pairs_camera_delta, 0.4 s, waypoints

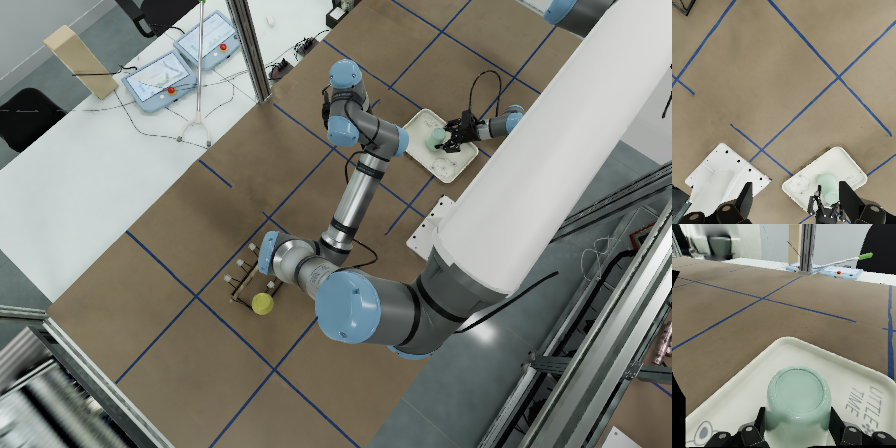R 419 -350 1595, -78 5 62, 17 -94 29, 69. L 99 -276 1212, 26 27 93, -9 -95 30, 88. Camera 1463, 0 -29 -96

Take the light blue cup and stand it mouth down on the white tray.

R: position x=+3 y=-1 z=-3 grip=+19 | L: grip=-1
